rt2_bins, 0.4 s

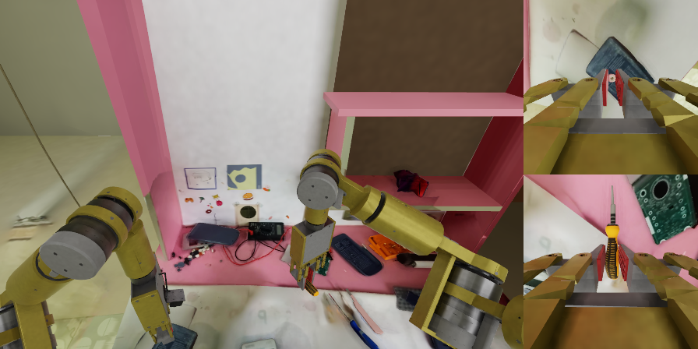R 460 -112 51, 1 0 -100, 54 -84 0, 18. L 327 204 57, 0 0 -100, -91 -40 0, 10. Base. Camera 55 -1 629, 85 1 -53, 1 -100 0

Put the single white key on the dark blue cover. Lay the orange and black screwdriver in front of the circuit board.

0 130 129 120 128 128 128 217 121 129 119 128 129 124 242 128 128 128
